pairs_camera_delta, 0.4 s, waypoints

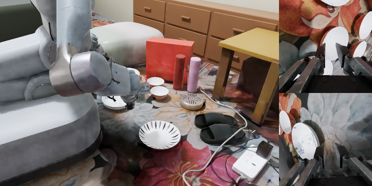R -55 73 1138, -5 39 92, 14 92 -38, 22. L -116 -90 1405, 56 67 47, 82 -55 -19, 22. Camera 758, 0 -85 -53

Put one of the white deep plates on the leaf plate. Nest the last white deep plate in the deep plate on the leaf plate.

R: position x=-60 y=-39 z=+67 rotation rx=-5.5 ry=-2.0 rz=+0.5 grip=+1 | L: position x=-58 y=-66 z=+105 rotation rx=+0.7 ry=-21.4 rz=-6.7 grip=+1
